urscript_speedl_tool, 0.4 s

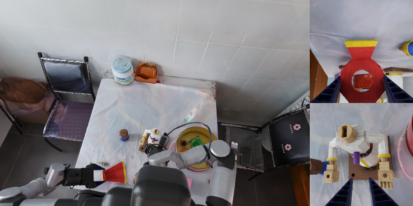R 27 1070 322, -2 77 64, 90 29 -32, 27. L -270 1205 186, 69 71 14, -19 0 98, 66. Camera 1264, 2 87 49, 100 -2 0

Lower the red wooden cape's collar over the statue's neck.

speedl(in_tool([0.002, 0.133, -0.018, -0.02, -0.35, -0.29]), a=5) # right
rq_move(159) # right
speedl(in_tool([-0.092, 0.038, -0.055, 0.10, 0.00, 0.23]), a=5) # left
rq_move(193) # left
